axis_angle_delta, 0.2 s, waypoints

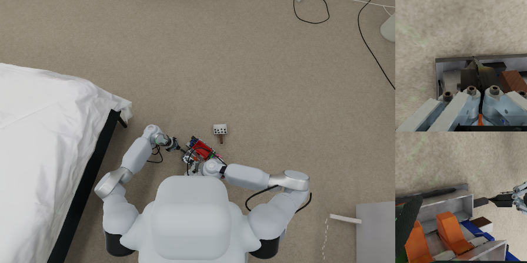R 322 45 156, 25 44 -86, 59 64 50, 100. L 449 102 49, -1 -42 -91, 84 -50 22, 0. Camera 43 -14 1495, 34 0 -94, 1 -100 0

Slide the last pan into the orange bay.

right position: 0.0 0.0 0.0; gripper: 10.1
left position: -0.5 -0.8 0.1; rotation: -0.62 -0.34 -0.71 0.2
